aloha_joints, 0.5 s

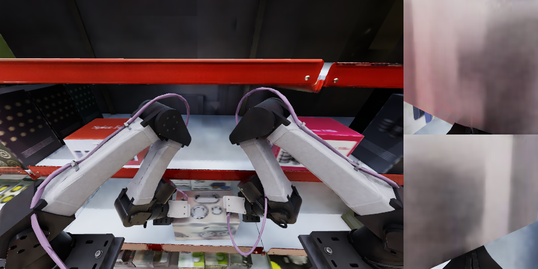R joints 46 156 26 74 13 -49, 218 -136 147, 53 23 -82, 85 -4 53, 0. L joints -45 158 25 76 -10 51, 212 142 142, 50 -25 -83, -86 -2 -51, 0. Camera -94 29 691, 85 -1 -53, -1 -100 1
[-0.779, 2.761, 0.431, 1.330, -0.169, 0.886, 0.00, 0.808, 2.729, 0.446, 1.286, 0.219, -0.856, 0.00]

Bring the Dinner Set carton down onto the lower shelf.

[-0.777, 2.770, 0.413, 1.324, -0.176, 0.909, 0.00, 0.802, 2.741, 0.423, 1.277, 0.188, -0.882, 0.00]
